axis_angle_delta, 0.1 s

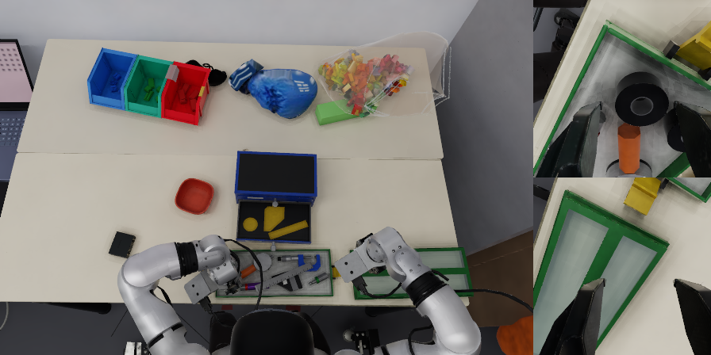R 239 -215 107, 1 1 -100, 86 51 1, 44. L 194 98 32, 0 -1 -100, 85 53 0, 45. Camera 63 20 1018, 37 0 -93, 3 -100 2

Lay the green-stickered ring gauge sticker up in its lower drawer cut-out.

right position: 0.0 0.0 0.0; gripper: 4.5
left position: 0.2 -0.1 -0.8; rotation: -0.38 -0.80 0.48 0.5; gripper: 4.4
